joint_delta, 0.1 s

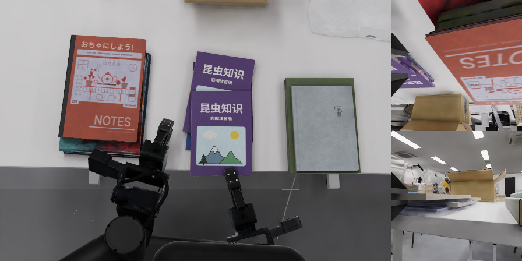R joints 11 -11 50 -66 -110 -26 48, 290 -40 24, 94 33 0, 0 0 -100, 7. L joints 9 30 -48 -106 112 -39 11, 378 121 71, 85 -18 -50, 49 -10 87, 22. Camera 138 31 1152, 22 2 -98, 9 -100 0

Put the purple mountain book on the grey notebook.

R503494500489501498495493 L500500500500500500500499
